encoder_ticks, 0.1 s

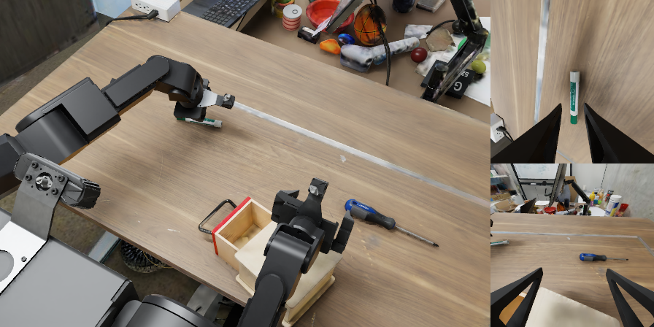R joints -2 5 -1 -119 -5 0 55, 441 -216 171, 91 2 -41, 3 -100 1, 99. L joints 54 -14 -36 48 3 -54 -57, 620 174 56, 36 0 -93, -89 -27 -35, 34. Camera -84 -342 988, 53 29 -80, 49 -87 0
2025,2103,2037,695,1991,2049,2672,99,2660,1892,1640,2592,2081,1437,1394,34

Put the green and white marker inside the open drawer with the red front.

2025,2106,2034,696,1987,2050,2672,99,2660,1894,1638,2592,2078,1437,1395,35
